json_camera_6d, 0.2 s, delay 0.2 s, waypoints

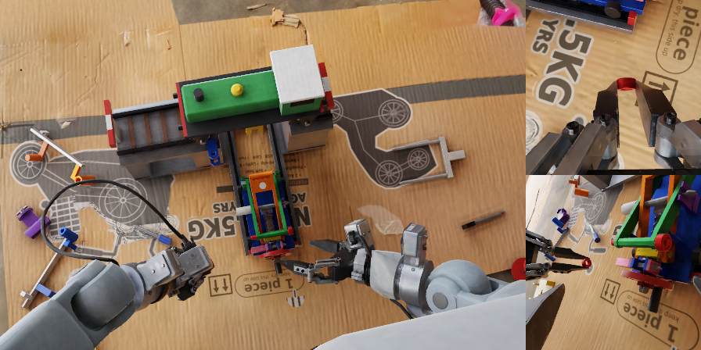R 58 139 1105, -83 -13 54, 56 -24 80, 101. L -101 167 1141, 44 -3 90, 47 86 -20, 15. Camera 1206, 0 -27 -96
{"right": {"position": [0.058, 0.139, 1.105], "rotation": [-0.024, -0.961, -0.277, 0.555, -0.243, 0.795], "gripper": 0.101}, "left": {"position": [-0.101, 0.167, 1.141], "rotation": [0.767, -0.508, -0.392, 0.466, 0.861, -0.204], "gripper": 0.015}}

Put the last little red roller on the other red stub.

{"right": {"position": [0.059, 0.139, 1.105], "rotation": [-0.024, -0.961, -0.277, 0.556, -0.243, 0.795], "gripper": 0.101}, "left": {"position": [-0.078, 0.142, 1.132], "rotation": [0.819, -0.390, -0.421, 0.339, 0.921, -0.192], "gripper": 0.000}}
